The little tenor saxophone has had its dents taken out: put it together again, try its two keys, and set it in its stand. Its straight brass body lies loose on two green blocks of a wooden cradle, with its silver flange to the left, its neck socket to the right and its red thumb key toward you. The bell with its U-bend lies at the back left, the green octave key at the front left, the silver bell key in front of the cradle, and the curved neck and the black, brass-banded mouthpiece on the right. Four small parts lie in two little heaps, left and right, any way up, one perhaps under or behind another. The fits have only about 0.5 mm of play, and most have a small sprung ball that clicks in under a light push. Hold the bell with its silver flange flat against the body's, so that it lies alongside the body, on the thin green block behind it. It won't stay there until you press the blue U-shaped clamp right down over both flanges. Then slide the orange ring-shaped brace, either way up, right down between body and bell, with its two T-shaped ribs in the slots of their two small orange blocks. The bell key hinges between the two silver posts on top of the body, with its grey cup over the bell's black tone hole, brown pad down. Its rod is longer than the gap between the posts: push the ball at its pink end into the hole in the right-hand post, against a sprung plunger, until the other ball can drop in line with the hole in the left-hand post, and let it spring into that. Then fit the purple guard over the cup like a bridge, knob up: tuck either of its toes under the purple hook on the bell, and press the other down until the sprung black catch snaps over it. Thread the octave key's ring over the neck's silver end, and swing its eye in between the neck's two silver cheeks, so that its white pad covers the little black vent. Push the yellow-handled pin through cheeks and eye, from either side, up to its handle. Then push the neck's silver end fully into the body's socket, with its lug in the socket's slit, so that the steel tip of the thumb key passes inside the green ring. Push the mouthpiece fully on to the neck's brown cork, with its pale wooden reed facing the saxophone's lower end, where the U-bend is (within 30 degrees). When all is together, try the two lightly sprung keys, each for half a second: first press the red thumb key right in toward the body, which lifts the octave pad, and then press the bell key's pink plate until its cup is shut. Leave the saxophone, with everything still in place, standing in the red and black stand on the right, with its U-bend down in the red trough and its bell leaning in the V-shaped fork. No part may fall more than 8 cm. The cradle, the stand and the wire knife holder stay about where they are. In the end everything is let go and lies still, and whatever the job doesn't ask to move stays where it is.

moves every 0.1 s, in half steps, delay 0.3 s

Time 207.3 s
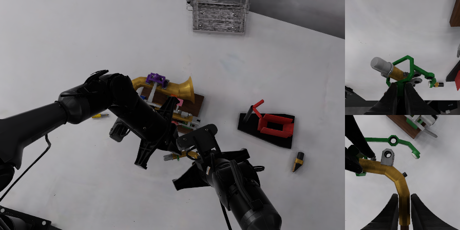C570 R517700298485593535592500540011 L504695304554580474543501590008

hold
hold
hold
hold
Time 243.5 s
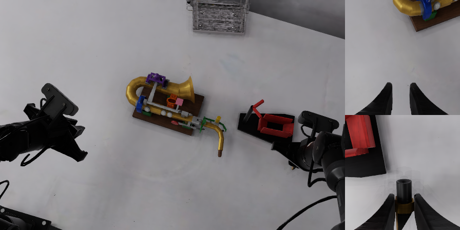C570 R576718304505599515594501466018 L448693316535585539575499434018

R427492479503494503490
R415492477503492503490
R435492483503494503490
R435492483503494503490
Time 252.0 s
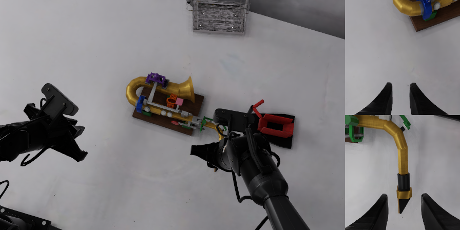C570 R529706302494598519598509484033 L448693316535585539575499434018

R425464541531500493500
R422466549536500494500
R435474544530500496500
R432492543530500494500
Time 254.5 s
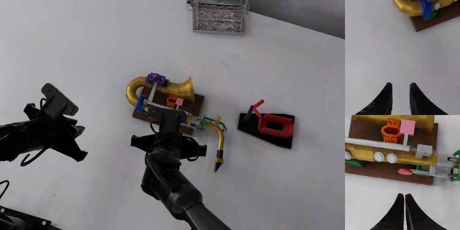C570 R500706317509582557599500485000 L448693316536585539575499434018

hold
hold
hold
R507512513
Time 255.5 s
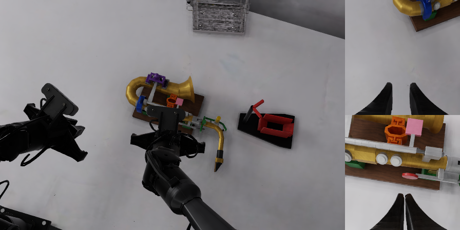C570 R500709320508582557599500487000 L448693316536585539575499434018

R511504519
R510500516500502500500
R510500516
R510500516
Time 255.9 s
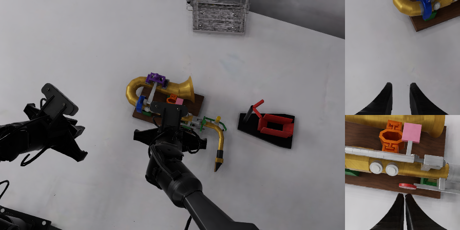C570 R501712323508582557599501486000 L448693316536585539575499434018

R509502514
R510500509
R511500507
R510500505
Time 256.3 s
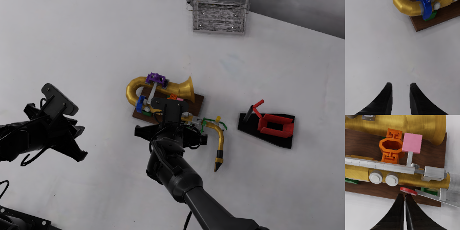C570 R501712325507581558599501486000 L448693316536585539575499434018

R510500505
R512500504
R512500504
R510500505
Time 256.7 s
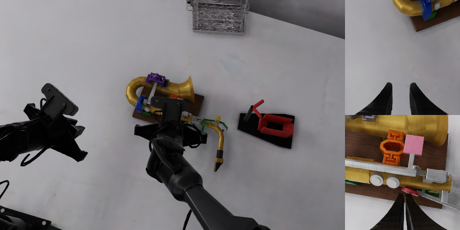C570 R501712325507582557599501487000 L448693316536585539575499434018

R510500505
R510500503
R510500503
R510500503
R510500503
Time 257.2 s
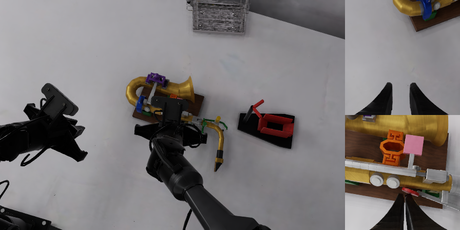C570 R501712325507582557599501486000 L448693316536585539575499434018

R508500504
R507500502
R502490487
R496478470
R503448484
R506420500
R507426531
R506442547
R501466544
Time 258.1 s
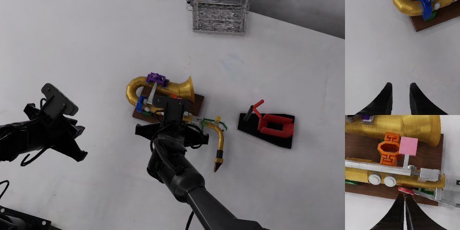C570 R502708325508582557599501485000 L448693316536585539575499434018

R496496536
R492512526495496498500
R490516519
R488512513
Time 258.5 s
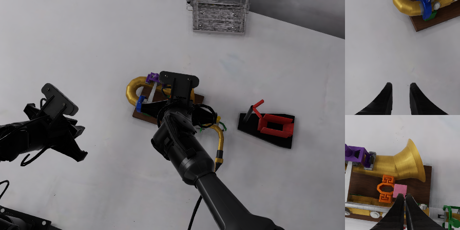C570 R506698335508581559599502484000 L448693316536585539575499434018

R485514505
R482516498
R480520492
R478520491
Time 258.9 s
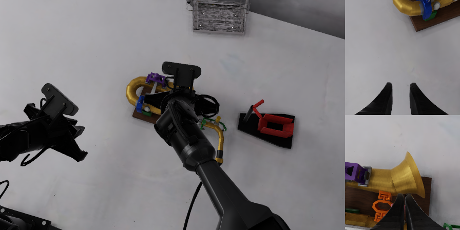C570 R507700340509581558599500484000 L448693316536585539575499434018

R478520491
R476516492
R476512492
R478510491
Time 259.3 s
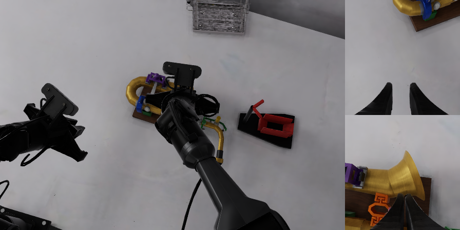C570 R508703340510582556599499484000 L448693316536585539575499434018

R479508488
R479506488
R479508488
R479506488
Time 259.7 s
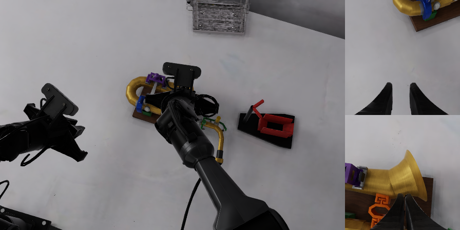C570 R508704341510582557599500483000 L448693316536585539575499434018

R481506490
R484504491
R487502494
R489502493
R492502494
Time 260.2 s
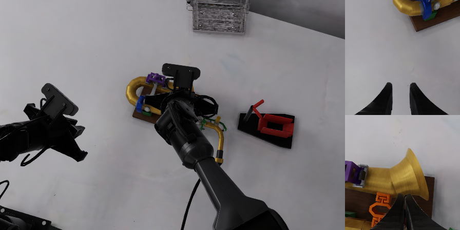C570 R507704340509582557599500484000 L448693316536585539575499434018

R494502494
R496502495
R499504496
R499504498
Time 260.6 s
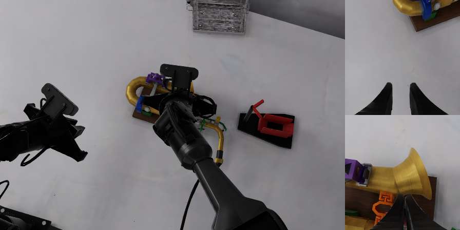C570 R506704340509581557599500485000 L448693316536585539575499434018

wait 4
R495476491499504504534
R491450482498508507534
R490448484496518518524
R498448494497528527505
R503450508499536534500
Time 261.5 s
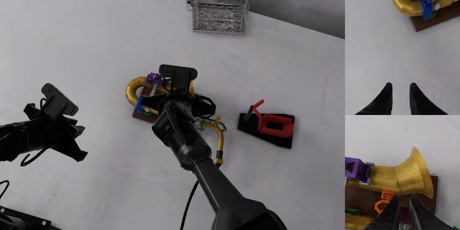C570 R505703339508582557599501485019 L448693316536585539575499434018

R505450513501538538500
R507450514501540538500
R507452514498540537500
R507452514498540537500
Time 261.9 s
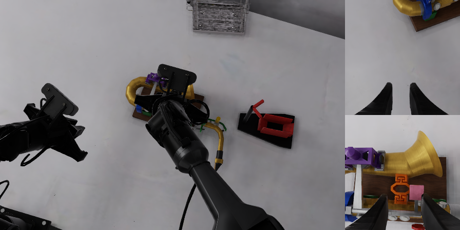C570 R501700335503585552595513473033 L448693316536585539575499434018

R507454514496540537500
R507458514496540536500
R507460514494540536500
R507464513494538536500
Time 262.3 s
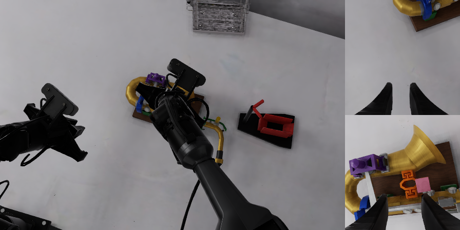C570 R499697335497587548583529453033 L448693316536585539575499434018

R507470513491538535500
R508476512489538534500
R507476513487538534500
R507486513484538533500
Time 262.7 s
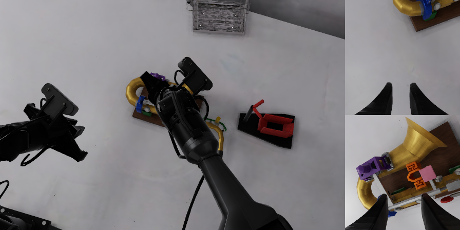C570 R497695335489589545565540436033 L448693316536585539575499434018

R506494511484538533500
R506498511482538532500
R506500511481536530500
R506502511479536531500
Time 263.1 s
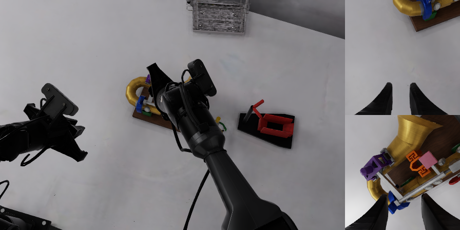C570 R495694335481590540543544421033 L448693316536585539575499434018

R506504511478536529500
R506506511477536530500
R506508511477536530500
R506512511476536528500
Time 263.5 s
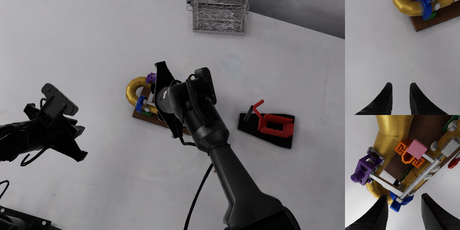C570 R494696334474590533520539410033 L448693316536585539575499434018

R506512511474536528500
R506512511475532526500
R506508511478528523500
R508504512481524517500
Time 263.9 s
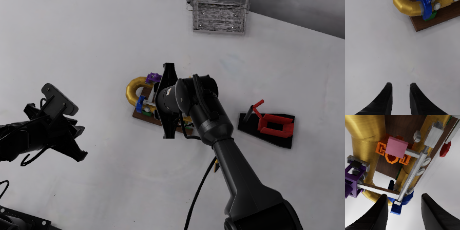C570 R492700334465590526497527404033 L448693316536585539575499434018

R508502512483522517500
R510502511484522516500
R512504511483522517500
R513502512486520514500
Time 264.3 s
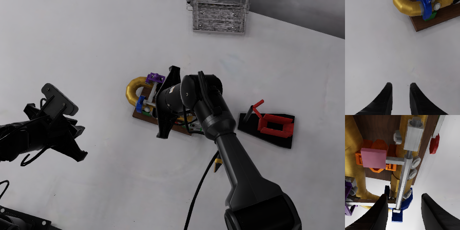C570 R491704333458589520480513403033 L448693316536585539575499434018

R515498512492512507500
R515490514497508503500
R515486514
R515484514
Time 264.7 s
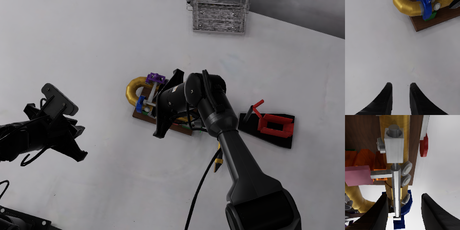C570 R490707333454587516470502405033 L448693316536585539575499434018

R515486514
R514488510
R509494507
R505498502
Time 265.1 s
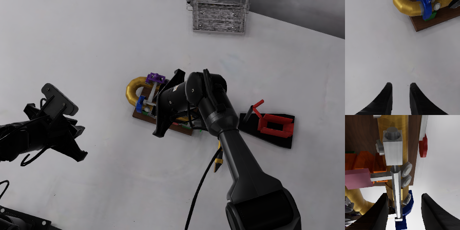C570 R490706334453587516468501405033 L448693316536585539575499434018

hold
hold
hold
R494512502504498499500
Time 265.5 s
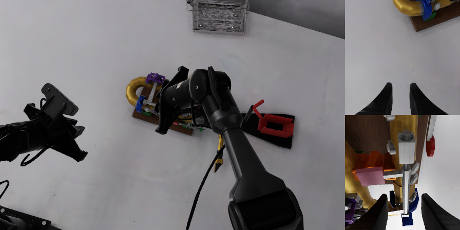C570 R492705335453587517467501406033 L448693316536585539575499434018

R488520502505498496500
R486526503505498496500
R486528503
R486528503
R489524504502500499500
R489522506
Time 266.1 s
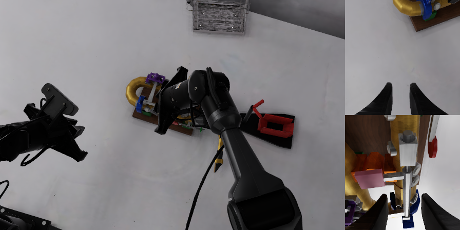C570 R491707335453587518467502406033 L448693316536585539575499434018

R487520507
R487518507
R487510507
R489504506
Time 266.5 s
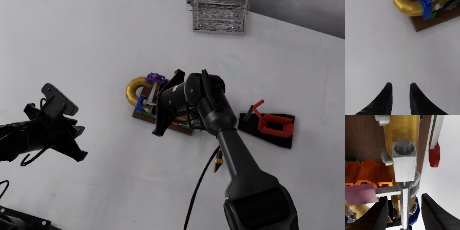C570 R490710335454587517467501406033 L448693316536585539575499434018

R492500507
R492498507
R494498506
R494498506
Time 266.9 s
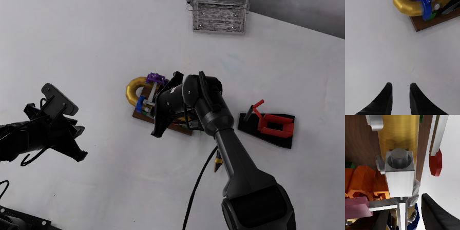C570 R489712335454587517467501405033 L448693316536585539575499434018

R495500504
R494500502
hold
hold
hold
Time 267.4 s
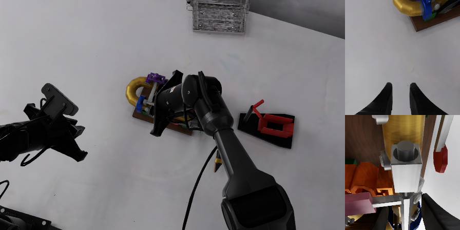C570 R489712336454587518467502406033 L448693316536585539575499434018

hold
R502500499500500500467
R502502499500500500467
R500502500500500500474
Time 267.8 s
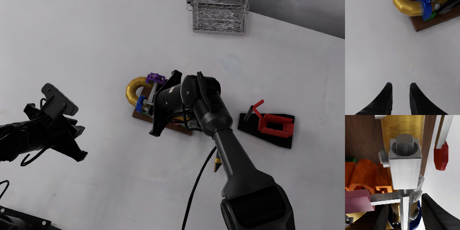C570 R488712336454587519467503406033 L448693316536585539575499434018

R500500500500500500474
R500500500500500500474
hold
hold
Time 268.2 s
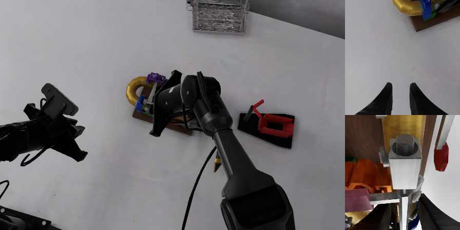C570 R488712336454587518468503405027 L448693316536585539575499434018

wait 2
R500486500
R502472499
R503456501
R503440501
R502420499
R499404498
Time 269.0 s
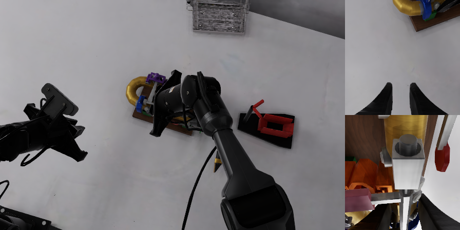C570 R488712336454587518468503405026 L448693316536585539575499434018

R509414478506492492476
R517428458508482480476
R535448449511470471476
R543464449514466467490
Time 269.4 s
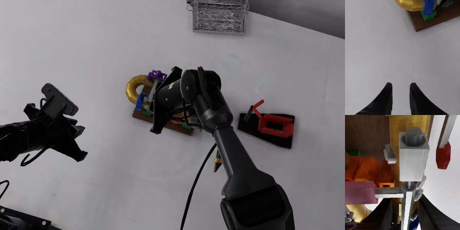C570 R489708335455588516468501405025 L448693316536585539575499434018

R554470449513462466490
R561468451513462466490
R570460458515462465490
R578454462518460466490
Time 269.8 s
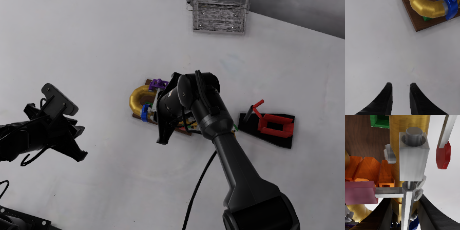C570 R493705327466594511481505402025 L448693316536585539575499434018

R584448468516460467490
R588446473516460469490
R570450488515472476490
R575448490515474478490
